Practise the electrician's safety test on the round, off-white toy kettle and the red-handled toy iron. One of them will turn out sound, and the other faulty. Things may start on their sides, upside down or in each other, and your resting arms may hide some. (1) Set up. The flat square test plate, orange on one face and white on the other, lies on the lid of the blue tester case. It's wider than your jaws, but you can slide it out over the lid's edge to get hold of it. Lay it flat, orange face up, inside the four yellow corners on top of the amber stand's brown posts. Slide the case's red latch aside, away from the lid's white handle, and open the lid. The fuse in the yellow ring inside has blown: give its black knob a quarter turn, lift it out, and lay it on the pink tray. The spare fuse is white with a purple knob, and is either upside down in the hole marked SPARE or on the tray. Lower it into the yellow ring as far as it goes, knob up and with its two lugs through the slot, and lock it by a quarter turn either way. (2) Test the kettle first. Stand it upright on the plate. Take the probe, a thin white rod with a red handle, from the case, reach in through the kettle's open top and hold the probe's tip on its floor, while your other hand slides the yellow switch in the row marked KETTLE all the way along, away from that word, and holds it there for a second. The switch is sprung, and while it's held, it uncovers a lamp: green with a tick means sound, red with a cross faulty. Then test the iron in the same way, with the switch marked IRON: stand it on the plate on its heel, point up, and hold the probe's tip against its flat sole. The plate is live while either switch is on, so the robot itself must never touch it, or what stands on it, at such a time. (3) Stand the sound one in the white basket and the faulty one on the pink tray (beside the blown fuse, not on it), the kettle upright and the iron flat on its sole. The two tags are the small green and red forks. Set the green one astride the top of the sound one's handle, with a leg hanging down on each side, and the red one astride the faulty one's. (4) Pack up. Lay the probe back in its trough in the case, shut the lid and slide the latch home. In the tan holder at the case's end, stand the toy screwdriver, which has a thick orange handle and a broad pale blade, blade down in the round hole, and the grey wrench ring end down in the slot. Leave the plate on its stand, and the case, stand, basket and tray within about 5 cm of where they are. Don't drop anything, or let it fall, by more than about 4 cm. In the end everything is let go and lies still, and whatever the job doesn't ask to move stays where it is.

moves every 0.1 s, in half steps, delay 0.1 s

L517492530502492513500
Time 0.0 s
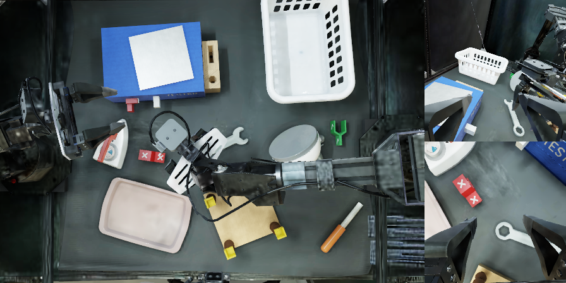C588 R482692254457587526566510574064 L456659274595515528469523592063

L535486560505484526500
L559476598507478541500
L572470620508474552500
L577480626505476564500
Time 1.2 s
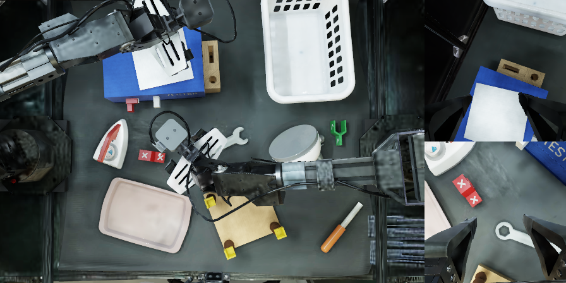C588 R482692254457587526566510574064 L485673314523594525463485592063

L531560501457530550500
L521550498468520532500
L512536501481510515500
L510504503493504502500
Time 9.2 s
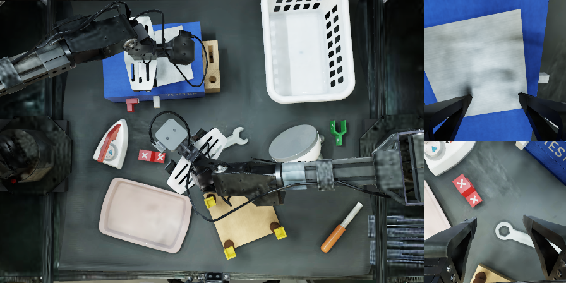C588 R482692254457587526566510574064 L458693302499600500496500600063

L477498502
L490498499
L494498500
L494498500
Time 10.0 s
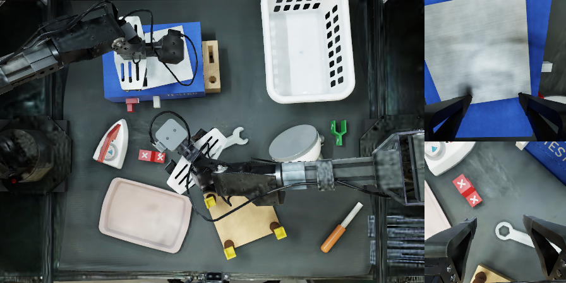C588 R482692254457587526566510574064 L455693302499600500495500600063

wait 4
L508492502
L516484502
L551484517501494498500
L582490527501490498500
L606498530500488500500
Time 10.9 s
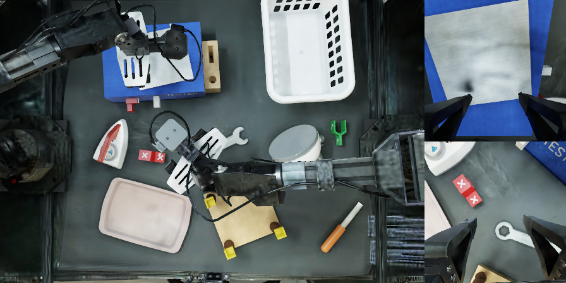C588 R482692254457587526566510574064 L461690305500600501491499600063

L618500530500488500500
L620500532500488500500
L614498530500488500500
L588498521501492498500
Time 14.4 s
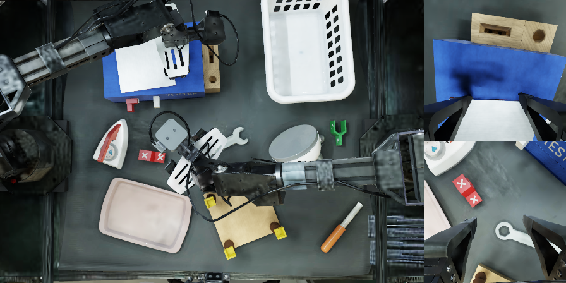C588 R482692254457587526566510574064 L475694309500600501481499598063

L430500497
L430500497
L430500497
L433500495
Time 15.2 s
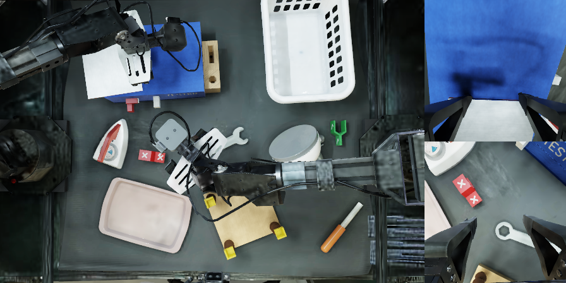C588 R482692254457587526566510574064 L457694305500600500480500598063

L490500506
L490500506
L490500506
L492500506
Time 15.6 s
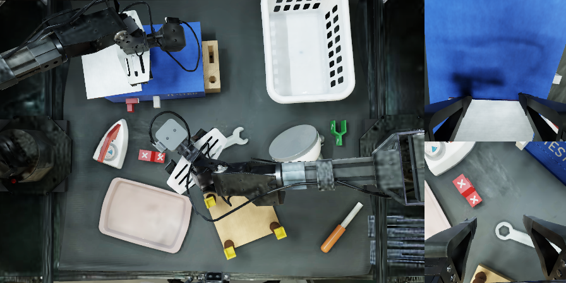C588 R482692254457587526566510574064 L456694305500600500480500598063

L495498505
hold
hold
hold
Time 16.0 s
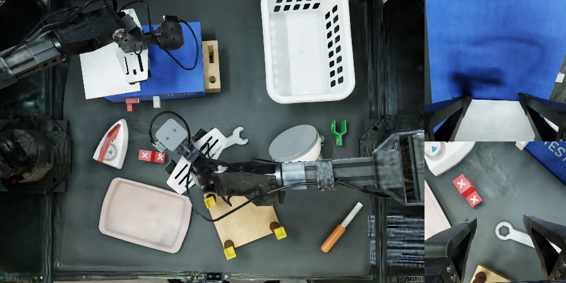C588 R482692254457587526566510574064 L455694306499600500479499598063

hold
L508490500500500500463
L516480502500502500463
L520448504501502498476
L520422504501500498494
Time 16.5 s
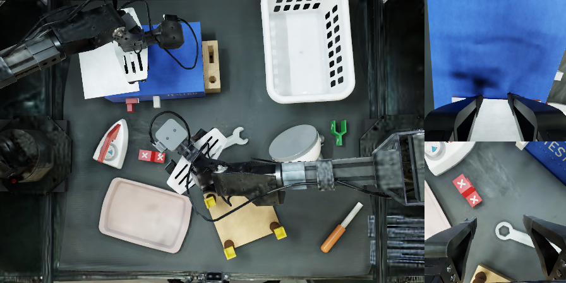C588 R482692254457587526566510574064 L455691306498600500480500598027

L505418504499498498500
L491424504494494498500
L460444507485486502500
L434456512476482504500
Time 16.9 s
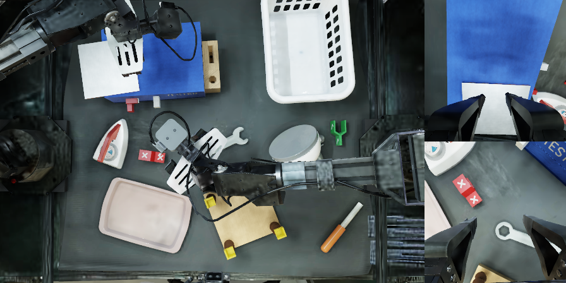C588 R482692254457587526566510574064 L452679307496600495477504597027

L402478509460474503500
L382496506448466502500
L371516494436460492500
L371532480428456484500
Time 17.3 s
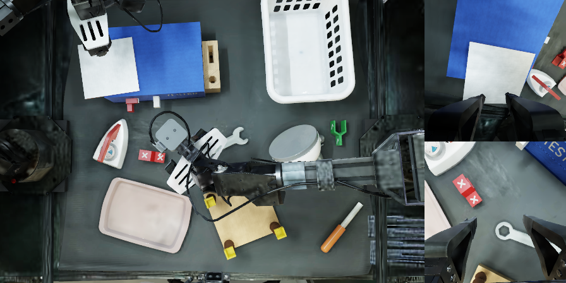C588 R482692254457587526566510574064 L432677308499594467459530586027

L387542468425452470500
L401544461427448458500
L426538460434444446500
L445534466442440440500
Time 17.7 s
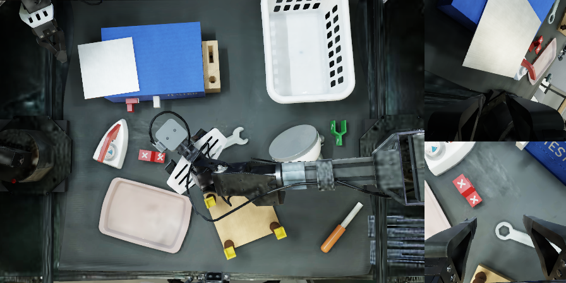C588 R482692254457587526566510574064 L411684303533569436450571550027

L466528472455436433500
L479522479465432432500
L494520492475428433500
L504518499481424434500
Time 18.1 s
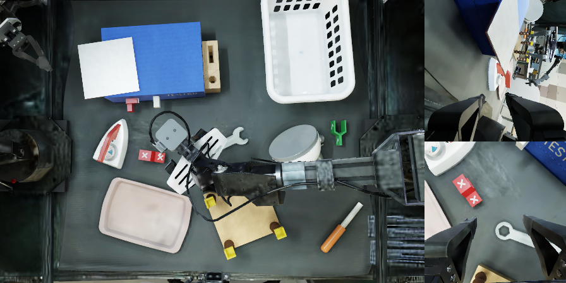C588 R482692254457587526566510574064 L405689299579533448471594515027

L526518510487426444500
L543516516488430453500
L561512511492452469500
L567508507493470481500
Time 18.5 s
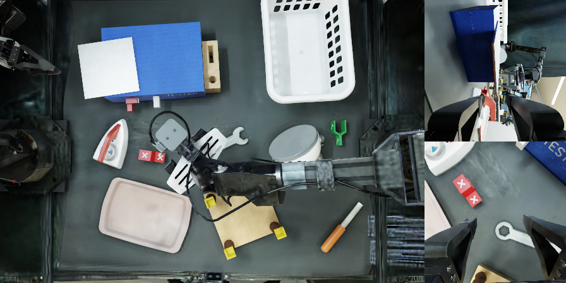C588 R482692254457587526566510574064 L409692301598508480493600504027

L548504501494486490500
L528500496495498495500
L522498490495504495500
L520498487495506495500
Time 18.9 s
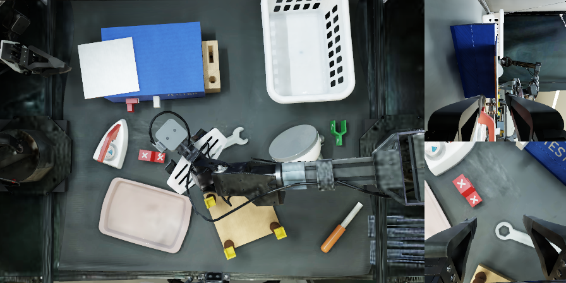C588 R482692254457587526566510574064 L413693303600504492496600503027

L520498487497506495500
L520498487495506495500
L520498487497506495500
L520498487497506495500
L520498487497506495500
L520498487495506495500
L520498487495506495500
L520498487495506495500
L520496487497506495500
L505492489497506495528
L490486491495506495528
L494474490497506495516
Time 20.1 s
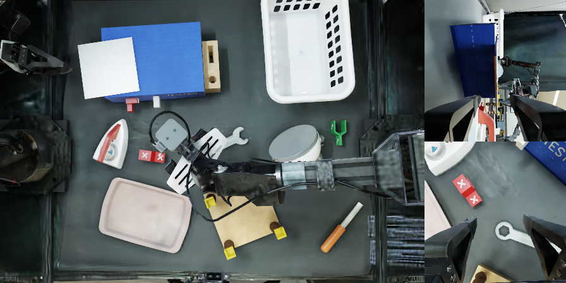C588 R482692254457587526566510574064 L413692302599503490497600502052

L499466496
L513476498
L526486495
L524492494
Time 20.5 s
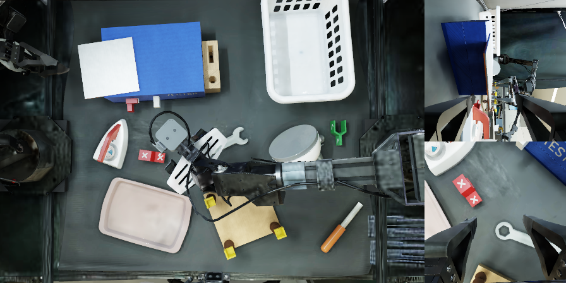C588 R482692254457587526566510574064 L413689302599503490497600503053

L518496495
L512498495
L509498496
L508496494
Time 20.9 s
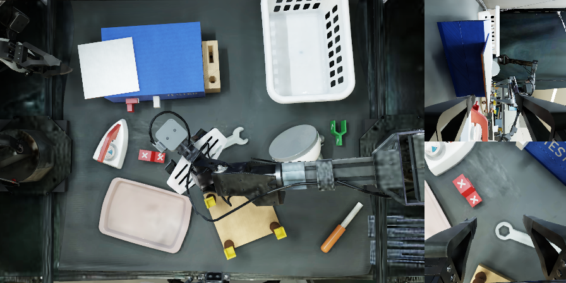C588 R482692254457587526566510574064 L415688302599503490498600503053

L508496494
L507496496
L505498497
hold
hold
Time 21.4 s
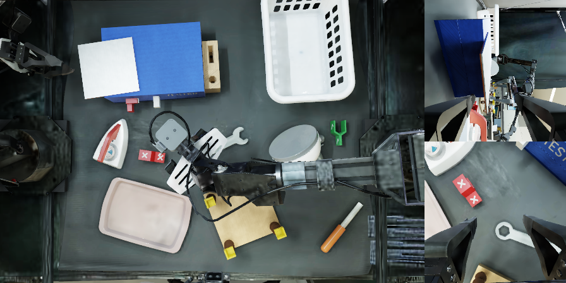C588 R482692254457587526566510574064 L416688302599502489498600502053

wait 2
L518502497
L533504495
L544506492
L545504494
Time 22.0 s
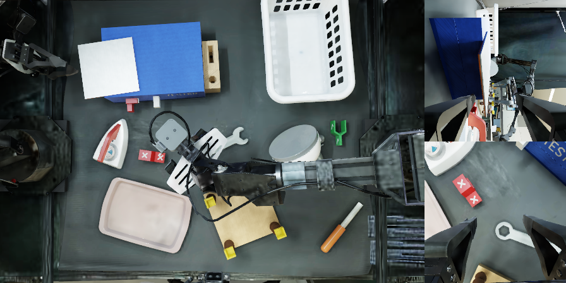C588 R482692254457587526566510574064 L420688301599501489499600502053

L540508497
L534512499
L519518499
L507522498
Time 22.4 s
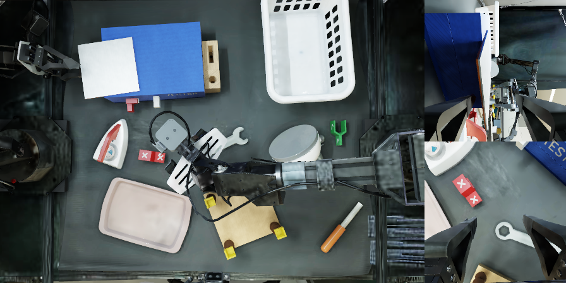C588 R482692254457587526566510574064 L426690300599501489499600502053

L501518498
L500510500
L500506500
L500504500
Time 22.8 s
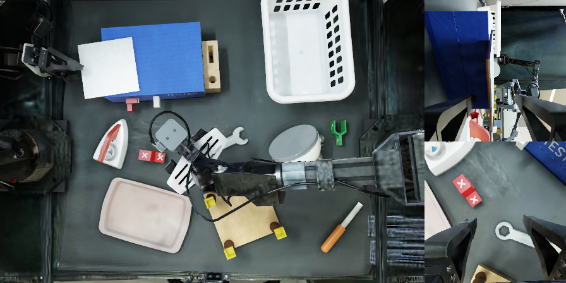C588 R482692254457587526566510574064 L426691300599501489499600502053

hold
hold
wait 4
L500500500498500499460
L499500502498500499460
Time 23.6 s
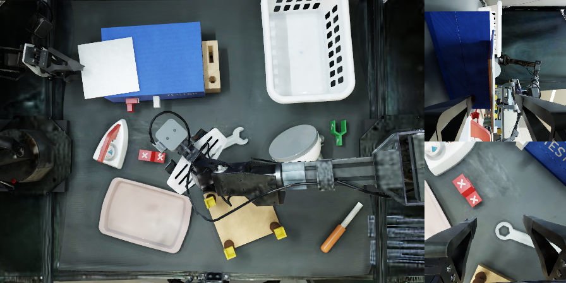C588 R482692254457587526566510574064 L426692300599501489499600502047

L500500500498500499460
L500498500498500499479
L500498500
hold
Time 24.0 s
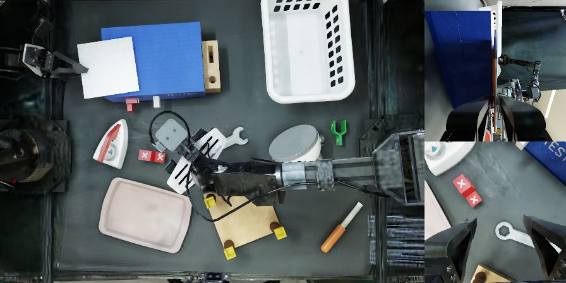C588 R482692254457587526566510574064 L427692300599501489499600501004

hold
hold
R532480499501492498500 L500470500
R563462497500486494500 L500440500
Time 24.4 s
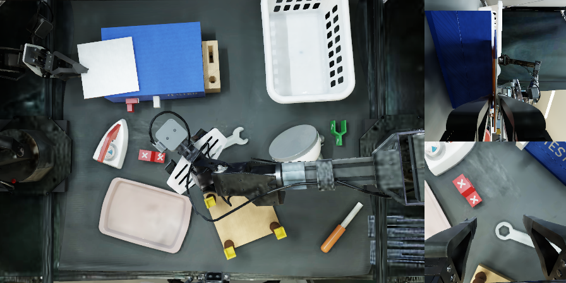C588 R484692254458587526565509575064 L426691300599501489499600500004

R598430492500474492500 L500404500
R621414493499466487500 L500382500
R633410494500462485500 L501370498
R635414495498462485500 L501364496507500498497
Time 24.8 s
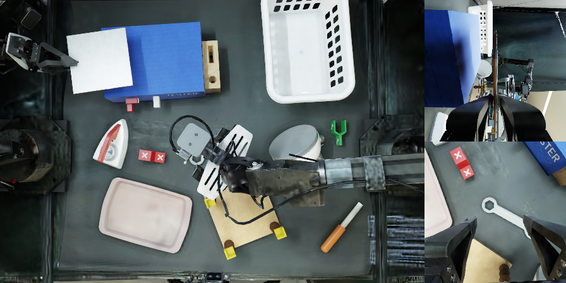C588 R503678251460590517547504588064 L426672300599501489498600498004

R636420497498464485500 L505378483516506502497
R638420498499462483500 L506388471524510505497
R638424496499462481500 L510414451535518514497
R639426494497462480500 L512434435543522523497
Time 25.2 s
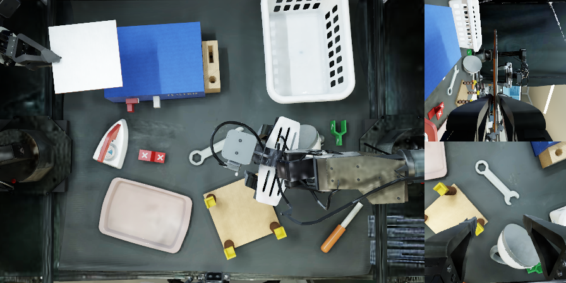C588 R526662250465593508523500597064 L427653294598506483495600508004

R631432494497464480500 L510470428555528534497
R624436496499468483500 L504496428561530542497
R595452494498478485500 L491526450567530548497
R572466496499486489500 L482544470575530552497
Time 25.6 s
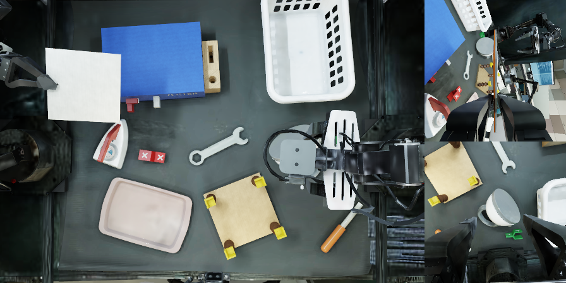C588 R548649250472596501502499600064 L428653279588538472476587542004

R536484498498494493500 L468554503578528555497
R511492499 L457558527582528556497
L451550563584528557497
R496500501 L448542587586528556497
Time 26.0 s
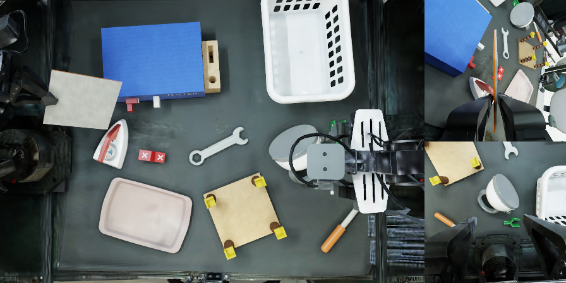C588 R553647249474597500499500600064 L422663278566572480464553577004

R496504501 L453520615589530552497
R493502502 L459504636590530550497
R494502500 L481478655593534545497
R496502501 L499460664594536541497
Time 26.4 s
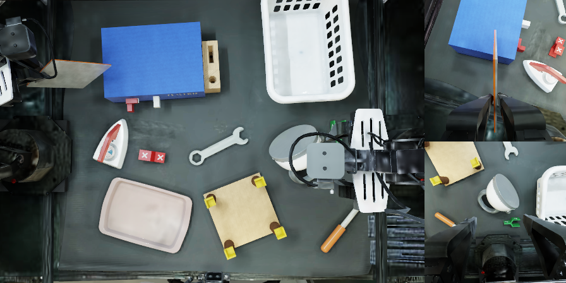C588 R553647249475597500499500600064 L413670295537592513474497597004

L531440663592540535497
L553426657590542528497
L585416641584546520497
L606408626581546515497
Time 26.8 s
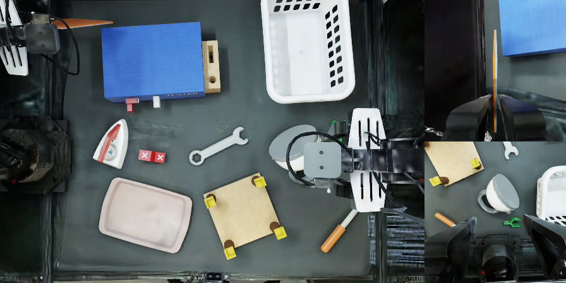C588 R553647250475597500499500600064 L418662323525580554509442581004

L628408597575548507497
L643408576570550501497
L654414550564552495497
L662420531558554494497
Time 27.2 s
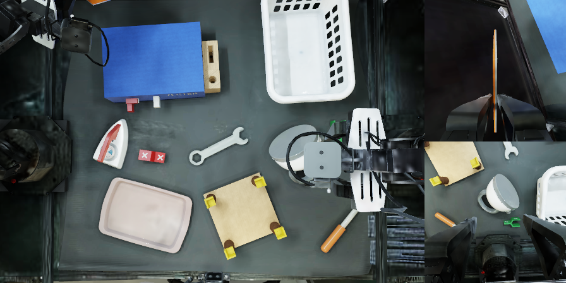C588 R553647250475597500499500600064 L440652336540558571534418547004

L667428504551554489497
L668434487546554486497
L666444466538556482497
L662448450535556481497
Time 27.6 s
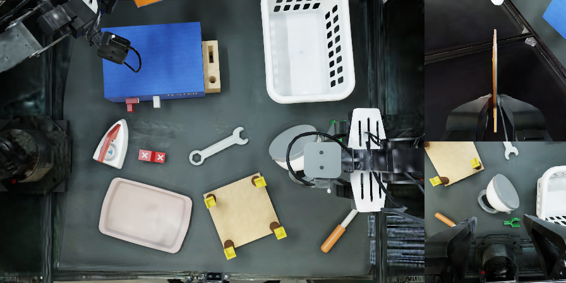C588 R553647250475597500499500600064 L467647334564539566542410513004

L654458434529556479497
L648464419525558478497
L639472405521558479497
L631478396516558480497
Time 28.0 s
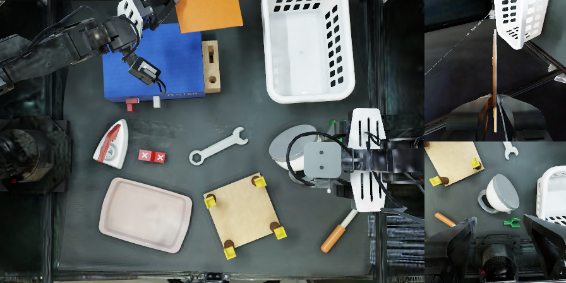C588 R553647250475597500499500600064 L492647321585527545536408486004

L620484384510558478497
L610490377506558479497
L595498369502558480497
L586502364499558481497
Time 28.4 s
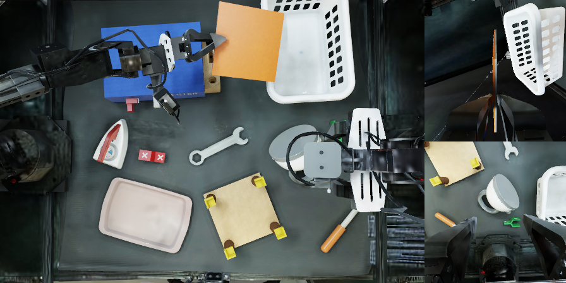C588 R553647250475597500499500600064 L510652300597520514523407472004

L573506359495558482497
L562510355490558483497
L548516354486558484497
L536520350483558487497
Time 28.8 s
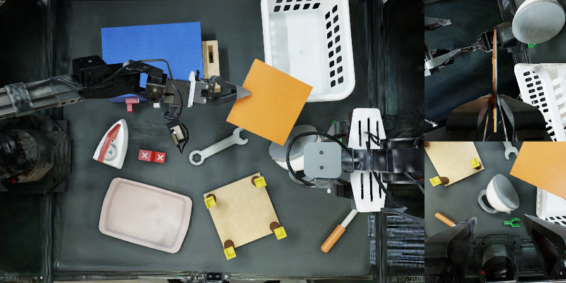C588 R553647250475597500499500600064 L520661275597515480509405471004

L521524352480558488497
L511526351480558490497
L497532356475558493497
L486536359472558496497
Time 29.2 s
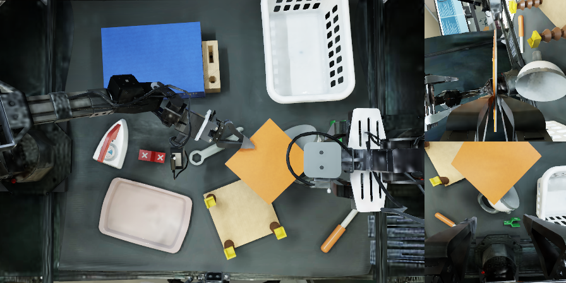C588 R553647250475597500499500600064 L522672249584511447500402480004

L476538373471554498497
L469542381471550500497
L474536416475538499497
L482530445480526498497
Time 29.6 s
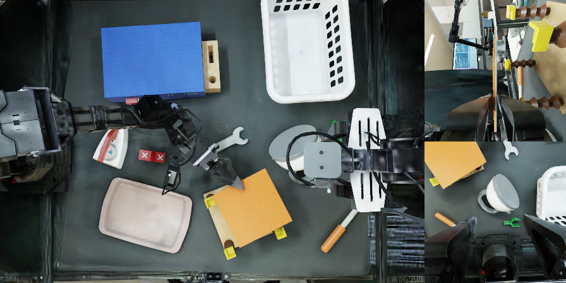C588 R553647250475597500499500600064 L517683230567505426499400492004

L494504476487514496497
L502484492491506493497
L506472500496502493497
L506472500496502493497
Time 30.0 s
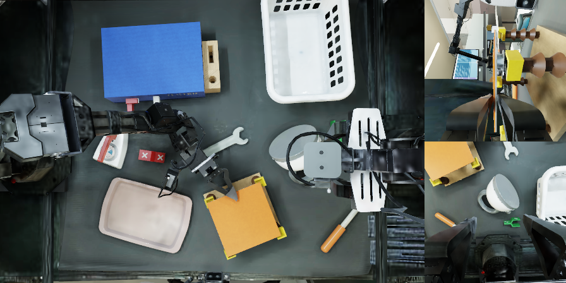C588 R553647250475597500499500600064 L515689225561502421501400498004

L506470500496502493497
L506470500496502493497
L506474500495500495497
L504482501
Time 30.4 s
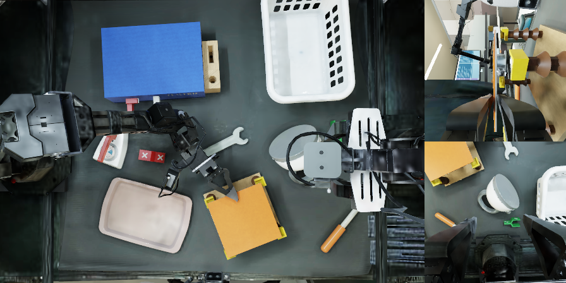C588 R553647250475597500499500600064 L515687225560500420499400499004

L502486501
L502488501
L502490501
L500494500
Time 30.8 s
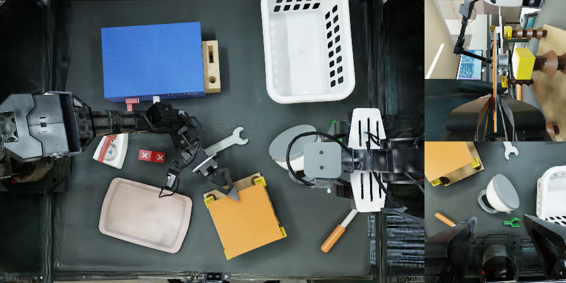C588 R553647250475597500499500600064 L516686225561499420499400500004

hold
hold
hold
hold
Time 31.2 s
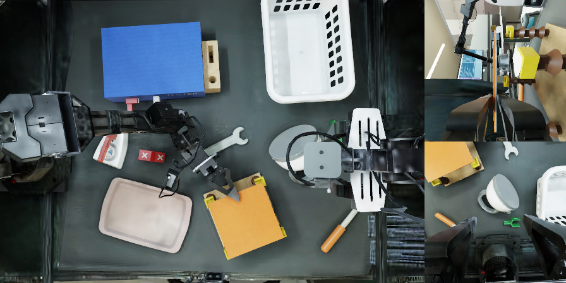C588 R553647250475597500499500600064 L516685225561499420498400500004

hold
L500514500
L501524502498500499497
L501534502
L501542502
L501542502
L499538502
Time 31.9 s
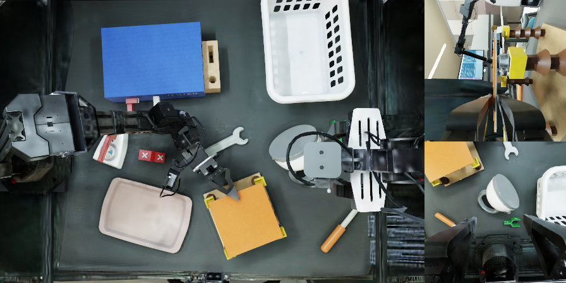C588 R553647250475597500499500600064 L516689225560498420497400501004

L499530502
L501520502
L501518502
L499516502
